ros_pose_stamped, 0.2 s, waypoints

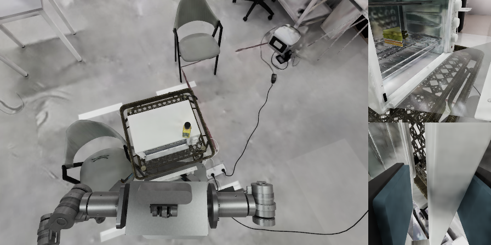R 141 -59 117, 54 70 -46, -50 -17 -85, 27. L 108 231 224, 76 -64 -6, -65 -76 -2, 82. Camera 59 -47 1412, 34 -1 -94, 0 -100 2
right_pose: {position: {x: 0.1408, y: -0.0594, z: 0.1168}, orientation: {x: -0.759, y: 0.392, z: -0.092, w: 0.512}}
right_gripper: {position: 0.0266}
left_pose: {position: {x: 0.1079, y: 0.2309, z: 0.2243}, orientation: {x: 0.682, y: -0.256, z: 0.646, w: 0.231}}
left_gripper: {position: 0.0820}

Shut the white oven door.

right_pose: {position: {x: 0.1464, y: -0.0576, z: 0.1295}, orientation: {x: -0.756, y: 0.388, z: -0.098, w: 0.518}}
right_gripper: {position: 0.0259}
left_pose: {position: {x: 0.1089, y: 0.2307, z: 0.2246}, orientation: {x: 0.682, y: -0.254, z: 0.646, w: 0.231}}
